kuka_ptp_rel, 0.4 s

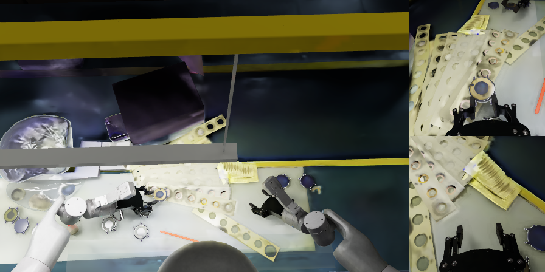R joints -22 65 -19 -122 42 27 5, 325 -182 55, 51 48 -72, 68 -73 -1, 57. L joints -1 61 31 -94 -30 -2 -48, 349 183 61, 25 -80 -54, -95 -30 0, 29. Camera 79 12 1181, 40 -2 -92, -5 -100 0

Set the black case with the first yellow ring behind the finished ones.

R: PTP_REL {A1 -12.62, A2 0.89, A3 8.89, A4 -1.53, A5 6.87, A6 -4.21, A7 -10.57}
R: GRIP(57.2)
L: PTP_REL {A1 6.32, A2 4.17, A3 -3.31, A4 0.93, A5 -4.80, A6 -4.40, A7 3.85}
L: GRIP(21.6)
